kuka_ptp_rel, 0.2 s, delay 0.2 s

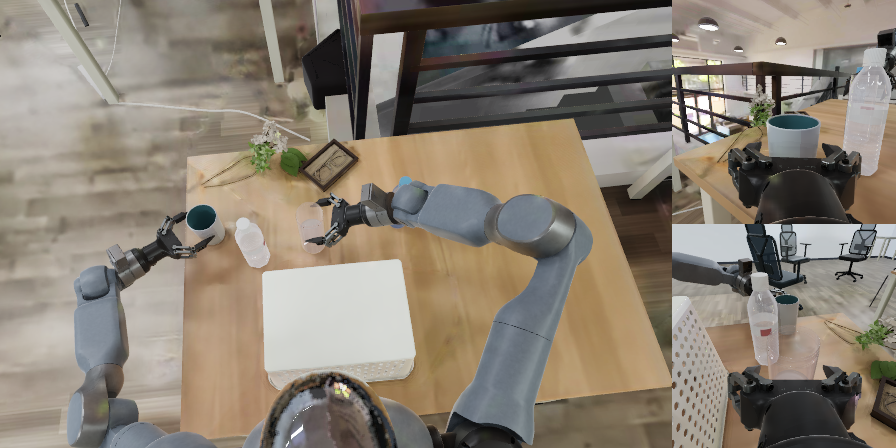R joints -136 -62 65 82 93 19 -28, 556 18 127, 18 82 -55, 98 -21 0, 95. L joints 30 -49 -9 -44 -39 -15 72, 611 296 79, 54 -83 -16, -84 -54 0, 93. Camera 37 -15 1250, 41 -3 -91, -11 -99 -2

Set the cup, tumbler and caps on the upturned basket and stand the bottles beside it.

R: PTP_REL {A1 0.13, A2 -0.11, A3 0.02, A4 0.01, A5 0.26, A6 -0.51, A7 -0.07}
R: GRIP(27.8)
L: PTP_REL {A1 0.52, A2 0.20, A3 -0.11, A4 -0.79, A5 0.01, A6 0.03, A7 -0.73}
L: GRIP(33.2)
